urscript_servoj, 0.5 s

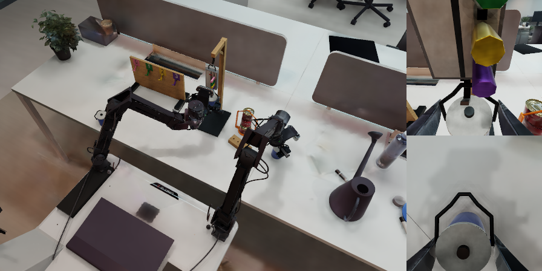R joints -2 116 88 -44 9 33, 453 -356 47, 25 -19 -95, -60 -80 0, 65. L joints -50 115 75 36 -56 -2, 450 -8 222, 99 9 -8, 9 -100 -2, 65. Camera -399 -448 1189, 53 30 -80, 49 -87 0
servoj([-0.0397, 2.0329, 1.5411, -0.7754, 0.1652, 0.5721]) # right
rq_move(66) # right
servoj([-0.8724, 2.0020, 1.3025, 0.6326, -0.9766, -0.0277]) # left
rq_move(66) # left

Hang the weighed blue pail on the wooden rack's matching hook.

servoj([-0.0384, 2.0341, 1.5495, -0.7741, 0.1775, 0.5748]) # right
rq_move(184) # right
rq_move(186) # left
